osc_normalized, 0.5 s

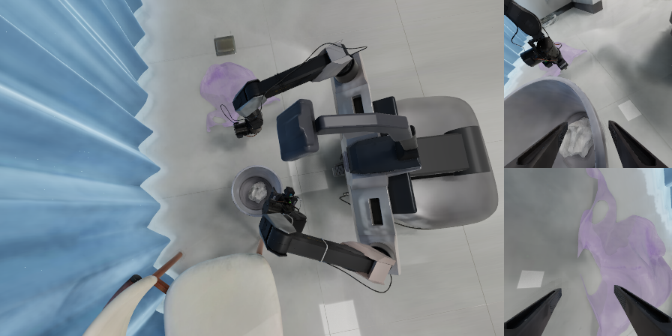R 310 -331 70, 14 -54 -83, 25 -79 55, 66. L 212 72 232, 4 -59 -81, -92 30 -26, 51. Camera 340 125 1298, -2 -15 -99, -99 10 0

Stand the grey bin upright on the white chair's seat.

[-0.003, 0.023, 0.307, 0.056, 0.013, -0.003, -0.42, -0.002, -0.022, -0.099, -0.004, 0.003, -0.017, 0.04]
